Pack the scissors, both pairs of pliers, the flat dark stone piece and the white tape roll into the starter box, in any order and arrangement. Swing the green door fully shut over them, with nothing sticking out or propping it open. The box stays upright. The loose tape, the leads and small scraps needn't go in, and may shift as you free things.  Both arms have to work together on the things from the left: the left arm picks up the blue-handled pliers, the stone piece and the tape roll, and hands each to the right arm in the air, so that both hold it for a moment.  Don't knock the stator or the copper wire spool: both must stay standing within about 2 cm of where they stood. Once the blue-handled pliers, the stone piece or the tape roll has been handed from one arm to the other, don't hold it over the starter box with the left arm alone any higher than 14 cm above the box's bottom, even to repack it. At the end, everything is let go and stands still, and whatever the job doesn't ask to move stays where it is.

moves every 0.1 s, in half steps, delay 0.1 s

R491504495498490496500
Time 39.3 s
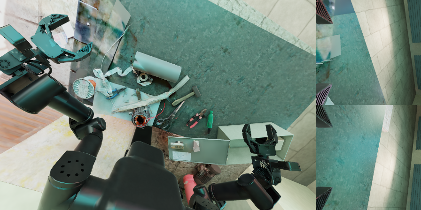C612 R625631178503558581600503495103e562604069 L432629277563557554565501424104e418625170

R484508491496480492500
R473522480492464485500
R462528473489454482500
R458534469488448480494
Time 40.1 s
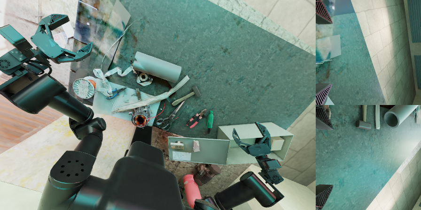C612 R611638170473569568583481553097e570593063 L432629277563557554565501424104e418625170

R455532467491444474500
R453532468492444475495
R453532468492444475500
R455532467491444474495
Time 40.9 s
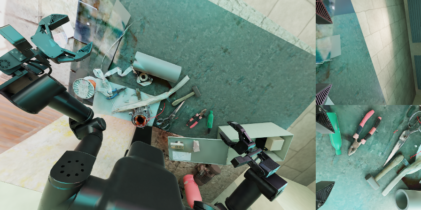C612 R591651157464589528503471596086e582583065 L432629277563557554565501424104e418625170

R451528471492442472500
R450526473493444471494
R448526472493444471500
R446526470493444471495
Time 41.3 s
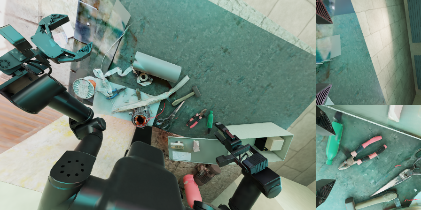C612 R584656152475596513465479591081e586581067 L432629277563557554565501424104e418625170

R446528470493444471500
R450524473494450474500
R454520477494456476500
R466514484496468483500
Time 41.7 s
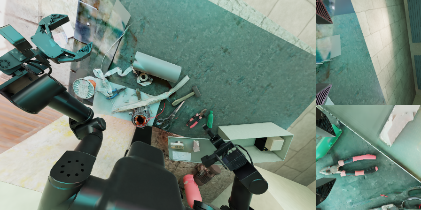C612 R575662146494600502431494572078e588579069 L432629277563557554565501424104e418625170

R474508491498478490500
R488504495500490494500
R494500500
hold
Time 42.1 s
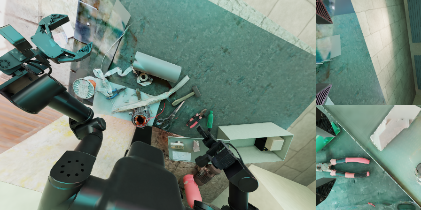C612 R571664144500600500422500563077e590579070 L432629277563557554565501424104e418625170

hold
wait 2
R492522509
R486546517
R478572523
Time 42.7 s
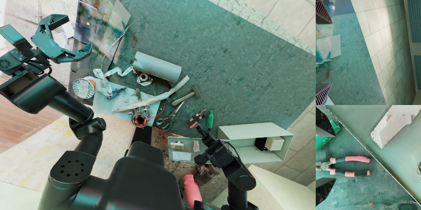C612 R570666145501600500422501563077e590581071 L432629277563557554565501424104e418625170

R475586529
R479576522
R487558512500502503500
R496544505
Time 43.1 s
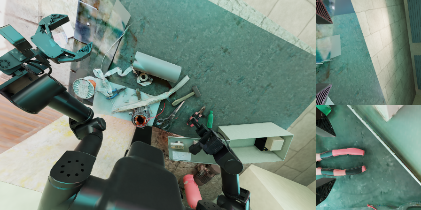C612 R567683149501600500423500563077e589590077 L432629277563557554565501424104e418625170

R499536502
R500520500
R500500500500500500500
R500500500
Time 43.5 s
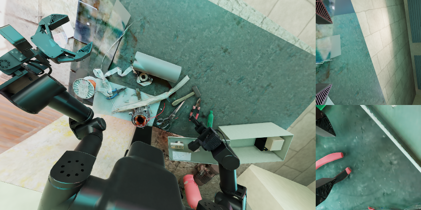C612 R567685151500600501422500563079e587592078 L432629277563557554565501424104e418625170

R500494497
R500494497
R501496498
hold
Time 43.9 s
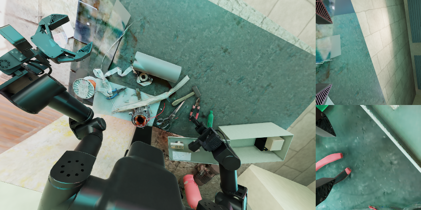C612 R567684151500600501422500563078e588591078 L432629277563557554565501424104e418625170

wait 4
R499478502
R497456503
R499466517501482498500
R497484531501468498500
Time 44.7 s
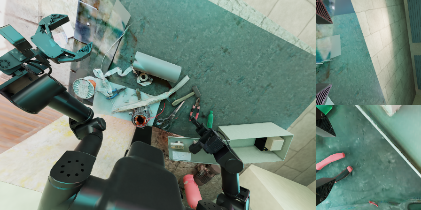C612 R566679151500600500421500561078e589591079 L432629277563557554565501424104e418625170

R496496551500456497500
R494500566500448497500
R493504567503450500500
R497504563503458500500
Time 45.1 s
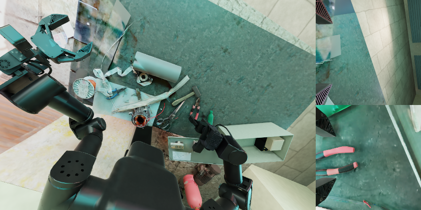C612 R564679158500600499406501533078e592596091 L432629277563557554565501424104e418625170

R500520540501476498500
R501534524501490498500
R499538507
R499532502
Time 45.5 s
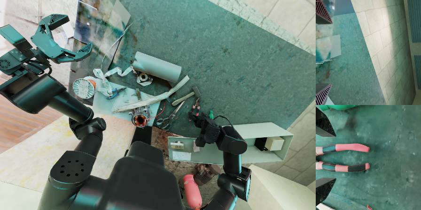C612 R564683165501600500402501518078e591601101 L432629277563557554565501424104e418625170

R500518500
R498508499
hold
hold
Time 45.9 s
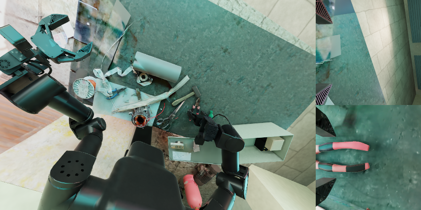C612 R563686165501600500402501518078e590603101 L432629277563557554565501424104e418625170

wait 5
R502500501500500500465 L510508488501508508500
R502500501500500500465 L519516474502516520500
R500498500500500500472 L532530453500530534492e430478462
R500498500500500500487 L542540438499542541492e404466458
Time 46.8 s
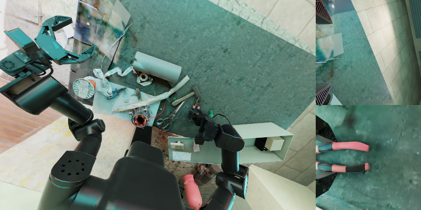C612 R564687165501600500402501518056e590602101 L436631273561563548556509418103e413623167

R498476499500500500469 L543550424497550547487
R498452499500500500469 L544554420495552546490
R510424501502504501460e536456491 L546554418495556543488e410448495
R518410500503510500460e547440485 L545552415496558541492e407440511
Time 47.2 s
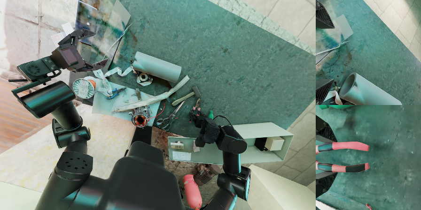C612 R563680164500600499402500519057e592599100 L444639260553579529524519405090e399617163

R551400493504530498460 L540554413495560540488
R567394486504546501490 L540554413495562537491
R579410475501546498490 L538554415496562533488
R568428469501540498490 L540552413497564531492e445440561
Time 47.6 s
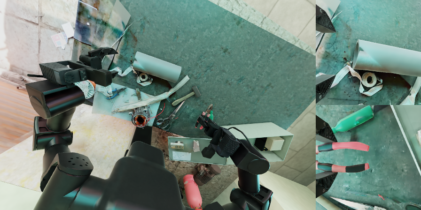C612 R572661163498600502409498542057e601582093 L452649244538592508478518404078e385606167

R553450469500532500490 L537552410498564527488e451438571
R532474472497514497490 L518532445499540517491
R525482471497518503490e468538452 L517532446500540516494
R549462460500532503490 L526540433503556518492
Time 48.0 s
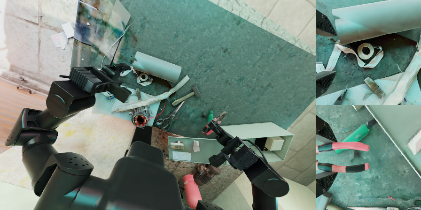C612 R582651158499600502419498558057e603567083 L459658230524597496443510418066e378598178

R575450451502544501490 L531550414503568521493e503478568
R591450433500550503490 L529550417506566518489e511490559
R598452421499552502490e445498432 L527548418508566515491
R602462411500550500490e451480437 L525544424511562512489
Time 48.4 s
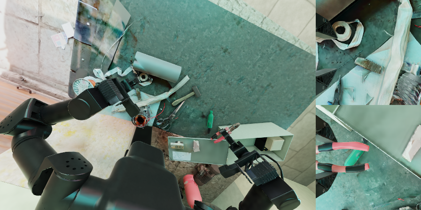C612 R596642148498600503439497579057e591576070 L464668214508599493412503452057e379596187

R602470401498544499490 L525540430512556508493
R600482394497542500490 L518530447509538505494
R596488396497540500490e476470467 L513522463505526504500
R593494393496536499490e486460473 L506510484502512501500e507502511
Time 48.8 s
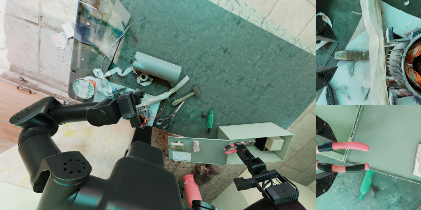C612 R618637126498600503469497595057e583573060 L468675201500600499401500486048e383600189

R591498386494532498490 L504502495e501494514
R582506397497528497490
R572508409498524499490e504472495
R550504438498516499490e510468498
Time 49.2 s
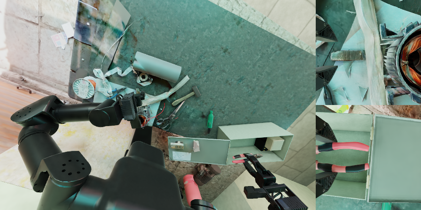C612 R633637108500600501486499599057e581568058 L469676200500600499401500487047e384600190

R534502453496510499490
R515500479
R508498494 Le498494509
R503498503 Le498494509
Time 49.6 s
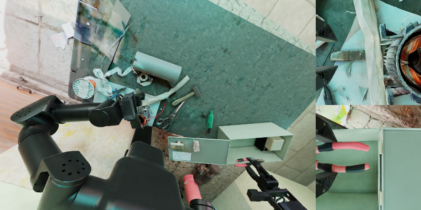C612 R639638100500600499492501600057e583565058 L469676200500600499401500487047e383600190

hold
hold
hold
R499518502
R496540502
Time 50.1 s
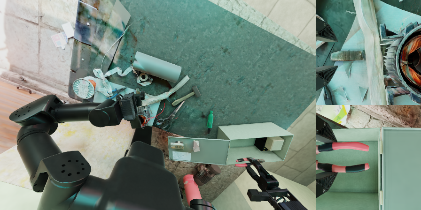C612 R639639100500600499492501600057e583566058 L469676200500600499401500487047e383600191

R492572504
R490594505
R489610507
R491618508
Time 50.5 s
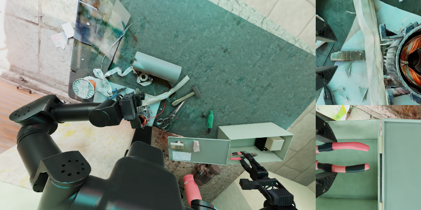C612 R638657100501600499492501600057e582573060 L469676200500600499401500487047e383600191

R492616509 Le498492512
R495610509 Le498490514
R498586509
R498566509
